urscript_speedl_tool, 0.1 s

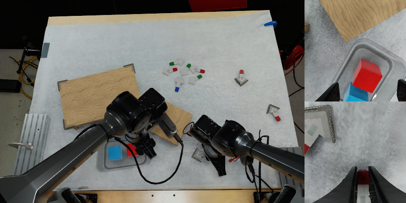R 160 812 140, -1 100 1, 23 1 -97, 12. L -56 729 165, 0 100 0, 59 0 -81, 59. Camera 837, -2 93 36, 100 2 0

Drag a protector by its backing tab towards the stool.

speedl(in_tool([0.000, 0.001, 0.004, 0.00, 0.00, 0.00]), a=5) # right
rq_move(255) # right
speedl(in_tool([0.000, 0.000, 0.000, 0.00, 0.00, 0.00]), a=5) # left
rq_move(102) # left
